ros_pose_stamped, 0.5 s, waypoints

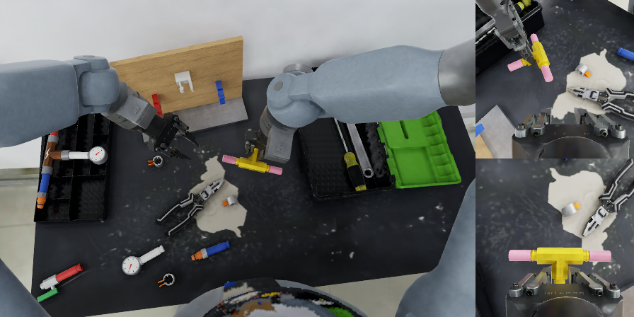R 415 -64 92, 2 20 -98, 28 94 20, 24. L 434 87 132, -16 -49 -86, -78 60 -19, 36. Camera 111 15 940, 34 -4 -94, -12 -99 0
right_pose: {position: {x: 0.4150, y: -0.0638, z: 0.0924}, orientation: {x: -0.143, y: -0.984, z: -0.103, w: 0.004}}
right_gripper: {position: 0.0239}
left_pose: {position: {x: 0.4337, y: 0.0867, z: 0.1316}, orientation: {x: 0.405, y: -0.875, z: 0.195, w: 0.182}}
left_gripper: {position: 0.0356}

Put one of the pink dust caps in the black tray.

right_pose: {position: {x: 0.4150, y: -0.0636, z: 0.0926}, orientation: {x: -0.143, y: -0.984, z: -0.103, w: 0.004}}
right_gripper: {position: 0.0000}
left_pose: {position: {x: 0.4220, y: 0.0305, z: 0.1295}, orientation: {x: 0.553, y: -0.746, z: 0.223, w: 0.295}}
left_gripper: {position: 0.0364}
